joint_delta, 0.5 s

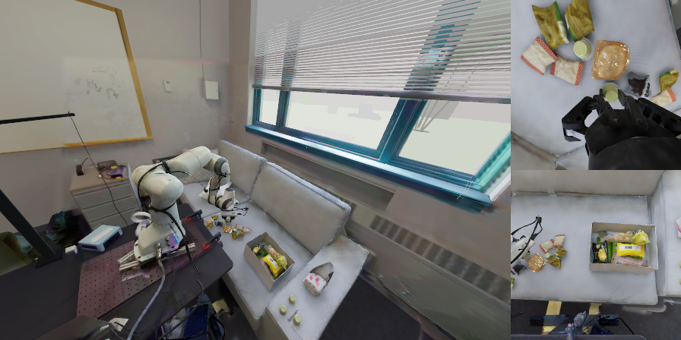R joints 18 78 2 -99 -2 177 -32, 468 189 42, -4 3 -100, -78 62 5, 36. Camera -73 -677 1075, 62 64 -45, 74 -67 6

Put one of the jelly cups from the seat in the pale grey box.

R436271500283547493531477
